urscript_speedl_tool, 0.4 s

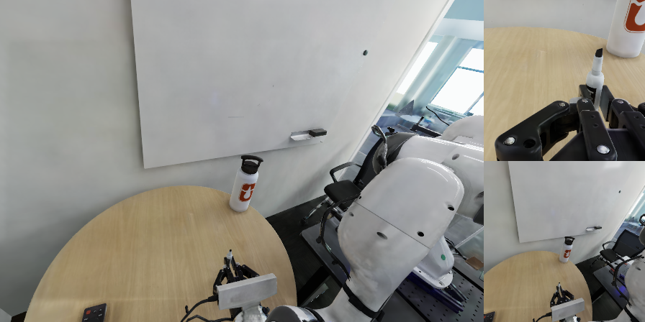R 87 577 322, -27 30 92, 96 -3 29, 17. Camera 671, 12 54 83, 98 -21 0

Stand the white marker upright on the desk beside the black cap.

speedl(in_tool([-0.036, 0.000, 0.010, 0.00, -0.01, -0.01]), a=5)
rq_move(255)
